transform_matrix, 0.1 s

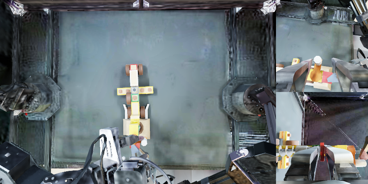R -167 20 192, 86 51 2, -2 0 100, 6. L -129 -2 303, 11 -70 -70, -99 -16 0, 37. Camera -1 1 700, 4 2 -100, 1 -100 -2
right matrix: -0.513 -0.025 0.858 -0.167 0.858 -0.001 0.514 0.020 -0.012 1.000 0.022 0.192; gripper: 0.006
left matrix: 0.111 -0.987 0.114 -0.129 -0.694 -0.159 -0.702 -0.002 0.711 -0.001 -0.703 0.303; gripper: 0.037

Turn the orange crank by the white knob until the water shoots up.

right gripper: 0.000
left matrix: 0.153 -0.978 0.143 -0.108 -0.705 -0.209 -0.677 -0.009 0.692 0.003 -0.722 0.288
